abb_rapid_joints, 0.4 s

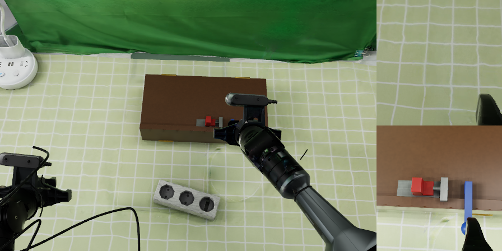R joints 34 102 -80 -20 42 43, 409 -86 163, 53 9 -84, 8 -99 -6, 29. L joints 13 55 -40 -11 45 20, 246 332 172, 56 0 -83, 1 -100 1, 23. Camera 11 9 1027, 42 3 -91, 7 -100 0
T_ROB_R: MoveAbsJ [34.0,101.5,-79.8,-20.3,42.0,42.8], vmax, fine, tool0;
T_ROB_R: g_MoveTo 28.8;
T_ROB_L: MoveAbsJ [12.5,55.4,-39.6,-10.7,44.7,19.6], vmax, fine, tool0;
T_ROB_L: g_MoveTo 23.0;

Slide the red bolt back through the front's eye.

T_ROB_R: MoveAbsJ [26.5,89.7,-67.2,-15.6,37.9,30.0], vmax, fine, tool0;
T_ROB_R: g_MoveTo 29.5;
T_ROB_L: g_MoveTo 23.1;
